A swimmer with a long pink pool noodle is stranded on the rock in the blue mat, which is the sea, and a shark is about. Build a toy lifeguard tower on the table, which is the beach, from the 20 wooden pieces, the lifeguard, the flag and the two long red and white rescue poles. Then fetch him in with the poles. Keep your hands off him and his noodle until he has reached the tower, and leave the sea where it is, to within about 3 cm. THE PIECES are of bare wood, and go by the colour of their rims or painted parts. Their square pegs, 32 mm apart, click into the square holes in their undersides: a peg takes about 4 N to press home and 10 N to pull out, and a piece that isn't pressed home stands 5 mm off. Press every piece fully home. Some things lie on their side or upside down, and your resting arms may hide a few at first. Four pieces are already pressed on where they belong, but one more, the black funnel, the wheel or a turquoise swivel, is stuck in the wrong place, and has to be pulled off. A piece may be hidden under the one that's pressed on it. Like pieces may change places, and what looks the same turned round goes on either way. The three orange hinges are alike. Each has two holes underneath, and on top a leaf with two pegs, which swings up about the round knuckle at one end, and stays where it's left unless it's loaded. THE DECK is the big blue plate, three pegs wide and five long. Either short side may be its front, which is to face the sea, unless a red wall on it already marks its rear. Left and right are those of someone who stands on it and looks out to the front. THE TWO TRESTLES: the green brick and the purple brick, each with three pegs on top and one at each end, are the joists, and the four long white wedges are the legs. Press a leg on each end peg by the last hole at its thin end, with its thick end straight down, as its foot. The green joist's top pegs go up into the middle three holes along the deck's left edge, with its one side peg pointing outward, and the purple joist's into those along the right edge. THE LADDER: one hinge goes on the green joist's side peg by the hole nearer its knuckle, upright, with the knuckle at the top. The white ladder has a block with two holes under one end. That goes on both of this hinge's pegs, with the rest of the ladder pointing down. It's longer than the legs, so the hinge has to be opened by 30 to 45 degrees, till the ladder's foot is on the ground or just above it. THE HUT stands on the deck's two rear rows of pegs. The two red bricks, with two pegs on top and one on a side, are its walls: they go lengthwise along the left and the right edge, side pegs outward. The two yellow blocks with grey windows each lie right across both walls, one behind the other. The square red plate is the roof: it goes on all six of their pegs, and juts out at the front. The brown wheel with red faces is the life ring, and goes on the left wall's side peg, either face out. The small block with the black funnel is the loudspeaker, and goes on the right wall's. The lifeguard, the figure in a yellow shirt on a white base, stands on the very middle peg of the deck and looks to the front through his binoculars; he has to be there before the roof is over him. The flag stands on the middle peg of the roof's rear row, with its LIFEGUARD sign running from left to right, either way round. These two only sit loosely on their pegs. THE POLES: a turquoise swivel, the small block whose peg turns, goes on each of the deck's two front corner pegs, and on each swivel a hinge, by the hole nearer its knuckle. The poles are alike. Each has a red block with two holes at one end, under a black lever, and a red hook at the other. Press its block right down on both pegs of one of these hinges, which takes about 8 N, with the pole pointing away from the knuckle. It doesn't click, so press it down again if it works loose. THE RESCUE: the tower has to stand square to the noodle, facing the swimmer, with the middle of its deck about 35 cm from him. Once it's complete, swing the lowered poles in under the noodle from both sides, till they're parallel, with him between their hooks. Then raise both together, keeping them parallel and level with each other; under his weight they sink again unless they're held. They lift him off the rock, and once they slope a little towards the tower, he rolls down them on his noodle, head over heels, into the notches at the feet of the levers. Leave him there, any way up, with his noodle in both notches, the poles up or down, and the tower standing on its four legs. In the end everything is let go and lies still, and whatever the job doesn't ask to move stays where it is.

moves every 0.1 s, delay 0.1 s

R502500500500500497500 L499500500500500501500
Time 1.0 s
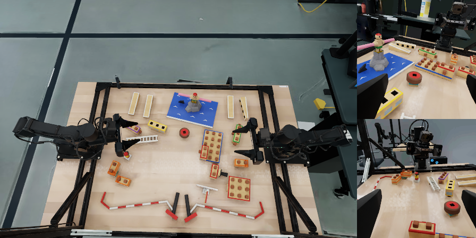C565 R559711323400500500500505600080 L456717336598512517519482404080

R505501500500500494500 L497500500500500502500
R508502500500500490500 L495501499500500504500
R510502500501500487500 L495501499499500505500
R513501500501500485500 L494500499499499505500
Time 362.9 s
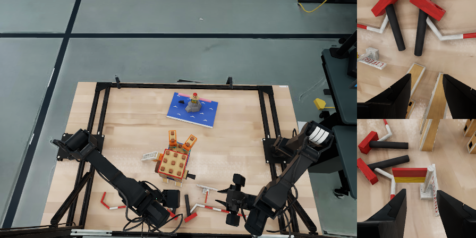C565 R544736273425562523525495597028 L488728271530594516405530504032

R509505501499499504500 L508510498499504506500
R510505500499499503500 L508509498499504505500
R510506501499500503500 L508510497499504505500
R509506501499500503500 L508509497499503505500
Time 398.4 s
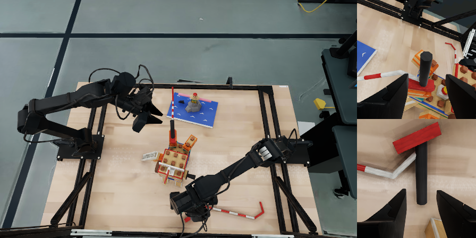C565 R514745268485598488402484490028 L484683337581554477503457410037

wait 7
R499508499
R499515497
R498520498500499500500
R498518498
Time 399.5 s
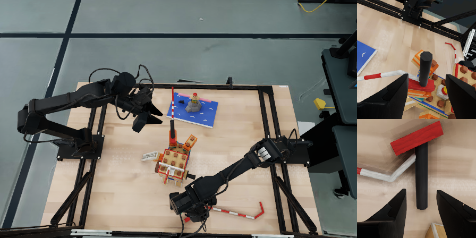C565 R514749268485598488402484490028 L484683337581554477503457410037

R499514498
R499511498
R499509499
R499509499
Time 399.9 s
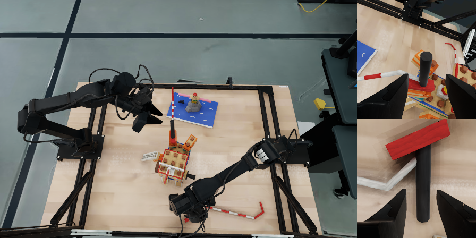C565 R513754267485598488402483489028 L484683337581554477503457410037

R500508499
R500505499
R500504499
R500505500
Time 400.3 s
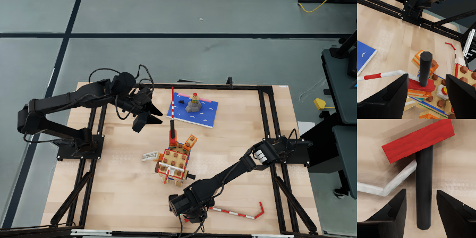C565 R513756267485598488402484489028 L484683337581554477503457410037

R500506499
R500506499
R500504500
R500501500500500500472
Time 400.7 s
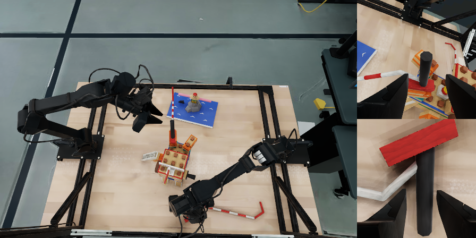C565 R513758267485598488402484489028 L484683337581554477503457410037

R501501500500500500472
R501501500500500500484
R500501501500500499485
R500501500500500499485
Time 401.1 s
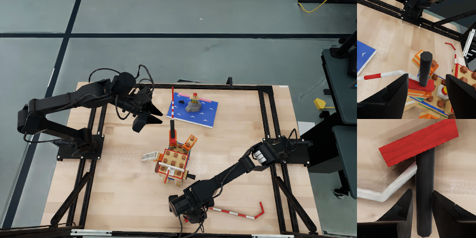C565 R513758267485598488402484489016 L484683337581554477503457410037

hold
hold
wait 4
R503492500
R506483502
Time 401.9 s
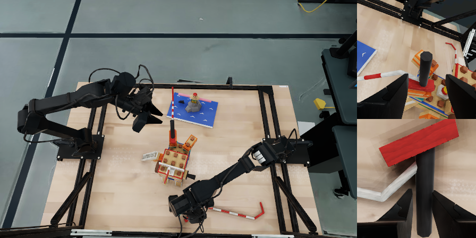C565 R513758267486598488402484489016 L484683337581554477503457410037

R506473501501499502490
R505466500502497504490
R505463499502496506490
R505462499503495507490
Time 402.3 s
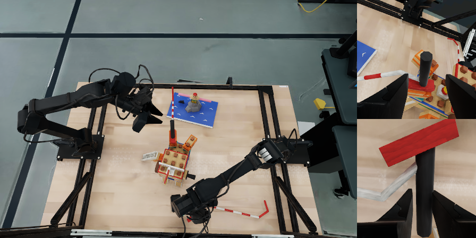C565 R515748267483598489403482487016 L484683337581554477503457410037

R507457501504494508490
R509450502505493509490
R510445506506493511490
R511443509507493512490
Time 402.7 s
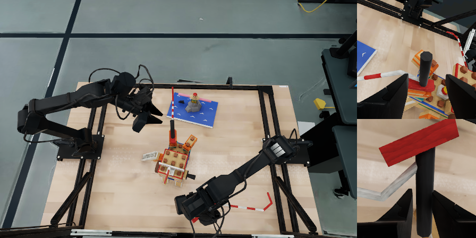C565 R518730267473596493407472477016 L484683337581554477503457410037

R505453522512494511490
R498463533515495510490
R499465538516494510490
R505462536516493510490
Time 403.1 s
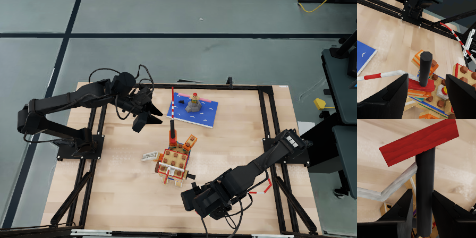C565 R519712276460591505414464463016 L484683337581554477503457410037

R506460532515492512490
R503462531514492512490
R497467531514494513490
R493471532514494513490
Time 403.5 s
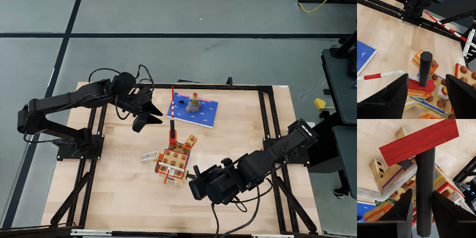C565 R520696288445582517426461446016 L484683337581554477503457410037

R494473532514495514490
R497473532514496514490
R500475532514497514490
R501477533514498514490
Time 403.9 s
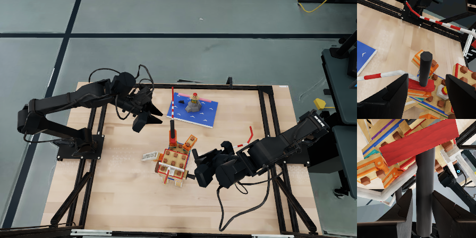C565 R518686301429566526438459433016 L484683337581554477503457410037

R500481532513499515490
R500485531512500516490
R499487531512501517490
R499488530512502517490
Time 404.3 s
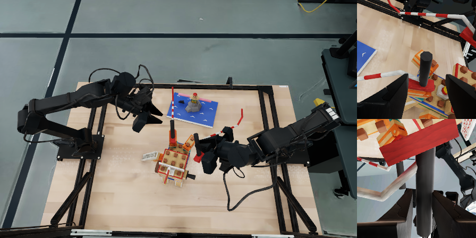C565 R518679313417544534448460425016 L484683337581554477503457410037

R497494527511503517490
R496498524511503516490
R495511519511504516490
R495519513510504514490
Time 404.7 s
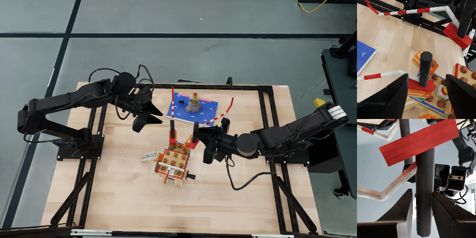C565 R517677323411518542455461420016 L484683337581554477503457410037

R497517508507503510490
R499514505503501505490
R500512503501501503490
R501513501
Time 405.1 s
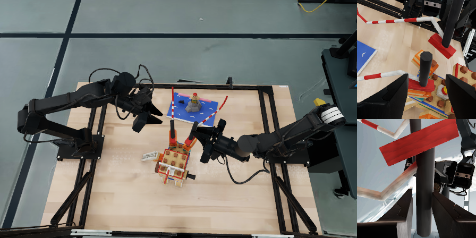C565 R516684326411503546457462418016 L484683337581554477503457410037

R501510501501501502490
R501508502
R500507501
R500505501501500501490
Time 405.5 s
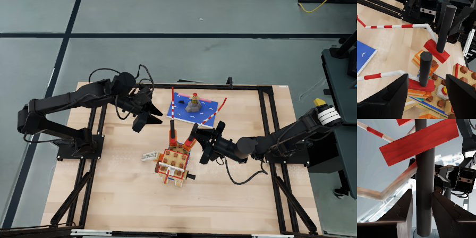C565 R516688326411501546457463418016 L484683337581554477503457410037

R500505501
R501505501
R501504500
R500504501500501501490
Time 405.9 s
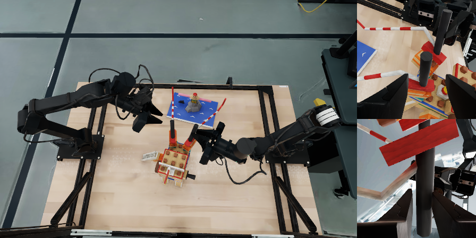C565 R516690327411500546457463418016 L484683337581554477503457410037

hold
hold
hold
hold
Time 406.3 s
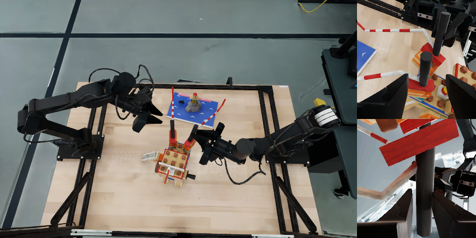C565 R516691327411499546457462418016 L484683337581554477503457410037

hold
R500501501501501500490
R499502500
R500504501
R500504500
R500504500
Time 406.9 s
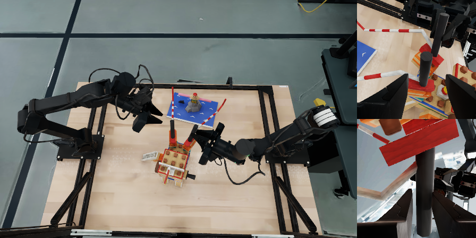C565 R516692327412499547456464418016 L484683337581554477503457410037

R500504500
R500504500
R500504500
R500504500
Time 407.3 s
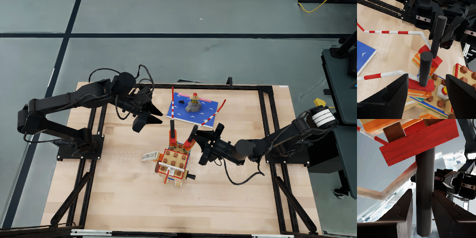C565 R516693327412499547456463418016 L484683337581554477503457410037

R500504500
R500503500
R500503500
R500503500
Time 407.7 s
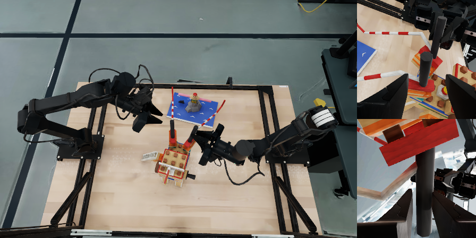C565 R516694327412498547457463418016 L484683337581554477503457410037

R500503500
R500503500
R500502500
hold
R500502500
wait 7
R499506500500500498490
R499510500499500497490
R499511500500500496490
R500512500501499496490
R500513500502499496490
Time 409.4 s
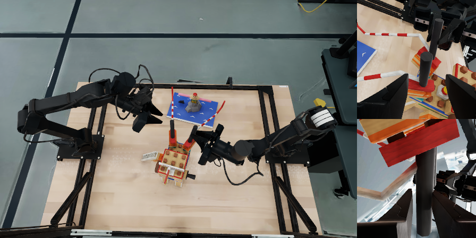C565 R516696327412500548456462419016 L484683337581554477503457410037

R501511500502500496490
R500511499501500496490
R500514500501500495490
R501511500501500496490
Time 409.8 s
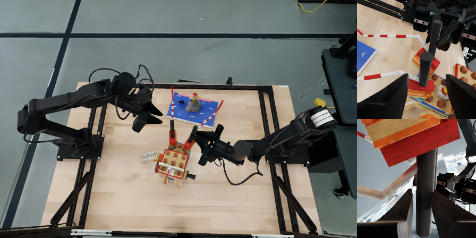C565 R516696327412501548456462419016 L484683337581554477503457410037

R501508500501500497490
R500502500501500499490
R500496499500500501490
R500494499500500502490
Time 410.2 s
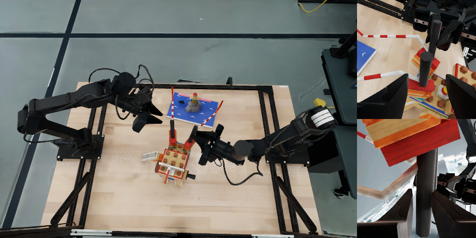C565 R516696327412501547456463418016 L484683337581554477503457410037

R500493500499500503490
R499496500
hold
hold
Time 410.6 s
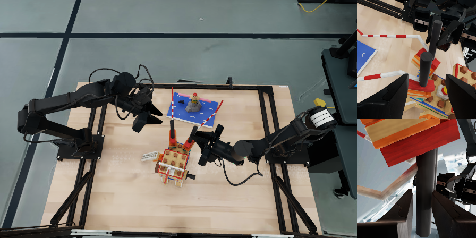C565 R516696327412500548456463418016 L484683337581554477503457410037

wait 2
R500499500500500500514 L504501500
R500500500500500500510 L508502499
R500499500498500496510 L510504498
R501494502495500494500 L510505499
R501493502495500495500 L507503499
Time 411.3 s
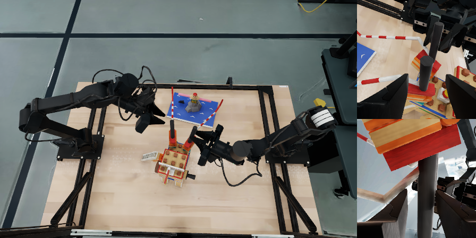C565 R516697327412505548454464419026 L487684337581554477502457410037

R501494501494500495505 L506503499
R500493501493501493500 L507503499
R500493502493501492500 L507504499
R501494501496500496500 L504503499
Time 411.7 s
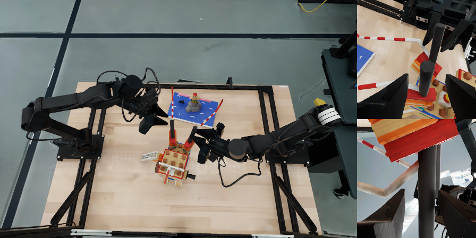C565 R516696328414518547450462422031 L490686337581554477502457410037

R501495501496500496500 L504503499
R500495501495500494500 L504503499
R500493502493500494500 L505504499
R501494501494500495500 L504504499
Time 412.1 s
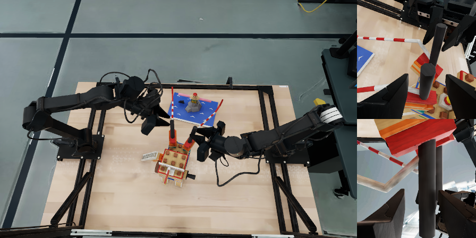C565 R516695328416529546446462425031 L492687336581554477502457410037

R501493501495501494500 L504503499
R501494501495501493500 L504503499
R500493501494500494500 L505503499
R500495501494500494500 L504502499
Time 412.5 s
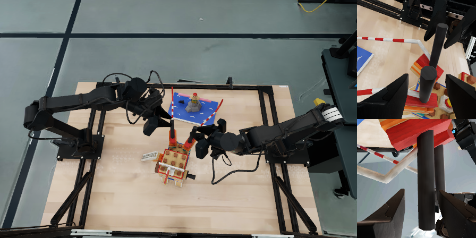C565 R516693329420540544442462428031 L493688336581554477502457410037

R500495501494500494500 L504503499
R501494502494500494500 L504503499
R501494501494500494500 L504503499
R501495501495501494500 L504504499
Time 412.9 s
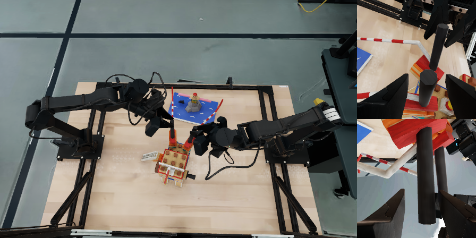C565 R516692330424551540438461432031 L495689335581554477502457410037

R500495501495501494500 L504503499
R500495500497500496500 L503502499
R500497500499500499469 L501501500500501500462
R500499500500500501469 L500501501500501500462
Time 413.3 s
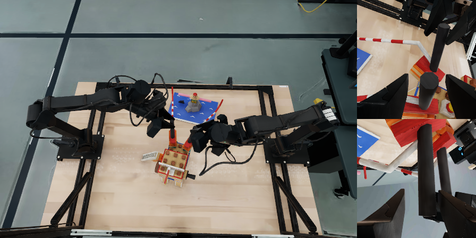C565 R516691330429559538434463435019 L496690335581554476502457410025

R500498500500500501482 L500501500500500500475
R500498500500500500485 L500500500500500500485
R500498500500500500485 L500500500500500500485
R500498500500500501485 L500500500500500500485
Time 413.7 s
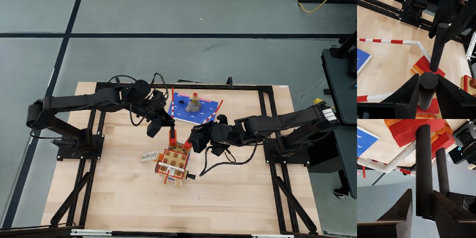C565 R516691330428558538434463434017 L496690335581554476502457410016

hold
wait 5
R500500500500499500490 L501500500
L501500500500501500490
R499500500500497500490 L501500499500503500490
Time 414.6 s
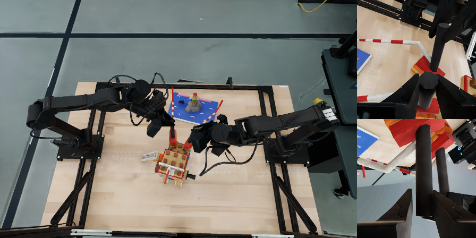C565 R516691330428558538435462434017 L496690335581554476502457410016

R498500501500495500490 L501500499500504500490
R498500501500493500490 L502500499500505500490
R498500501500493500490 L502500500500506500490
R497500501500492500490 L503500499500507500490
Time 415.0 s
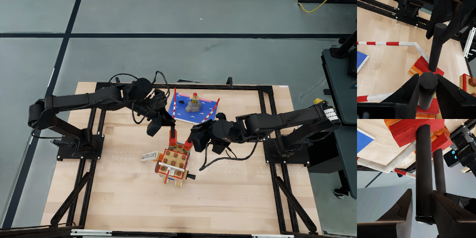C565 R515691331426558533439462430017 L497690335579554472497457410016

R497500501500491500490 L503500499500508500490
R497500501500491500490 L503499499500508500490
R497500500501491500490 L503500499500507500490
R497500500501492500490 L502500499501507500490
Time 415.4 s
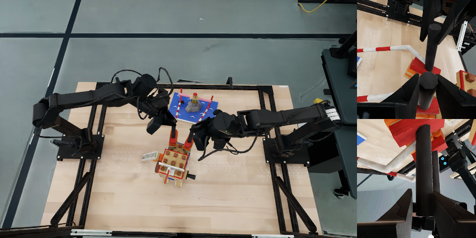C565 R514691331422559524448462424017 L498690335576554464488457411016

R497500500500492500490 L502500499501507500490
R498500500500493500490 L502500499500506500490
R498500500500494500490 L502500499500505500490
R498500500500496500490
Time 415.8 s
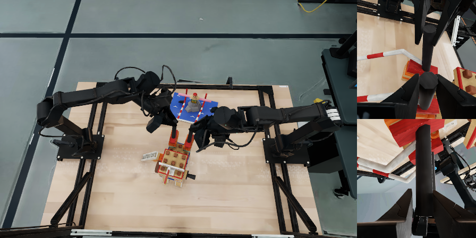C565 R513691331421559516455462419017 L499690335573554458481457412016

hold
hold
hold
hold
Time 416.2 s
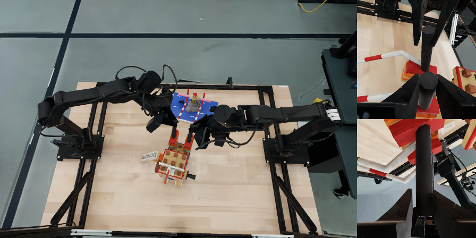C565 R513691331420559514457462418017 L499690335572554457479457412016

hold
R500499499501499500490 L500499499501501500490
R500499499
R499498498503499500490 L500499497502501499490
R499498497504499499490 L500498496504501499490
R498498496506499498490 L499498495506501499490
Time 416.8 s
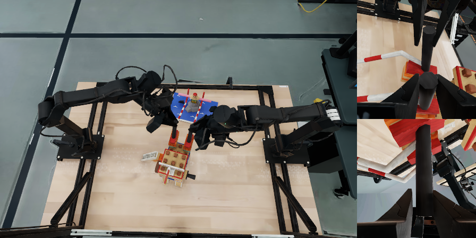C565 R512690331420559515458464417017 L499689335572555457478459411016

R498498495506499498490 L499496494507502498490
R499497494508500498490 L498496494508501498490
R498496494509500498490 L498496493508500498490
R498496493509500498490 L498497492509500498490
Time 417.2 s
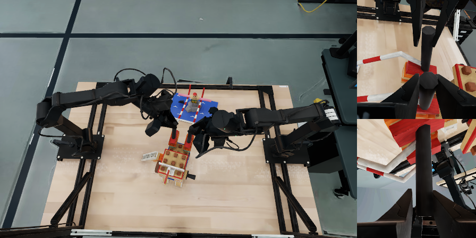C565 R512689328422559519458473413017 L498688332572557461476468408016

R498498493508500498490 L498498492509500498490
R498498494509500498490 L498497492509501497490
R498498493509500497490 L498498492509500498490
R498498493509500497490 L498498492509500498490
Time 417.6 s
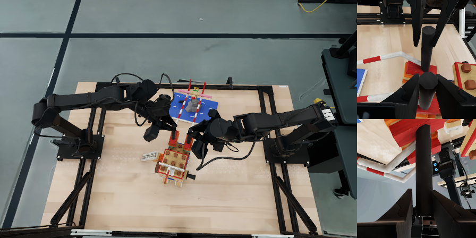C565 R511688325423559526458485411017 L498687329574559468475480405016

R499499493508500498490 L498498493508500498490
R499499495505500499490 L498499495505501498490
R499499496505500498490 L499499495505500499490
R499499495506500498490 L499499495506500499490
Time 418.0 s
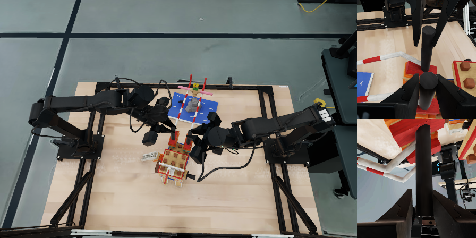C565 R510688323425558532458494410017 L497687326576560474475490404016

R499499495506500498490 L499499494506500499490
R499499495505500499490 L498499495505501498490
R499499496505500499490 L498499495505501499490
R499500496506500498490 L499499495505500499490
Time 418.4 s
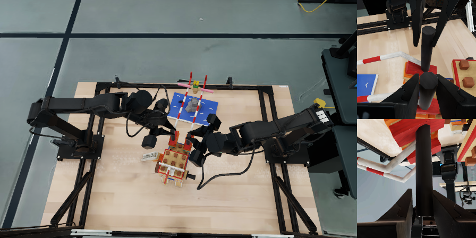C565 R510687321426557536457503410017 L496687324577560478474498403016

R499499496504500499490 L499499496505500499490
R499500496504500499490 L498501496504500499490
R499500496505500499490 L499500495505500499490
R499500496506500498490 L499500495505500499490
